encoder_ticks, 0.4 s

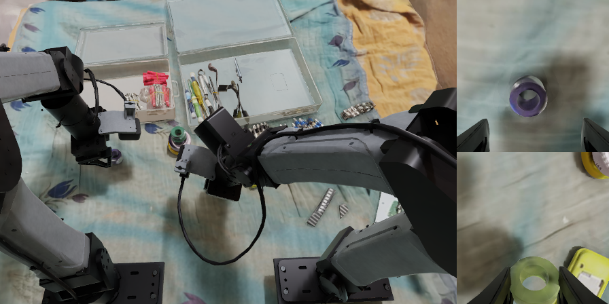R joints 45 86 34 -13 -1 -34, 212 6 52, 29 32 -90, 95 -23 22, 34. L joints 10 98 56 -47 4 87, 281 251 64, 3 -7 -100, -97 -23 -1, 67. Camera -61 -4 638, 50 -3 -87, -3 -100 2
2558,3025,2435,1899,2036,1665,34,2167,3161,2688,1510,2094,3038,67

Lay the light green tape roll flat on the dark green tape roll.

2514,2990,2320,2227,1960,1800,0,2169,3151,2692,1512,2108,3022,67
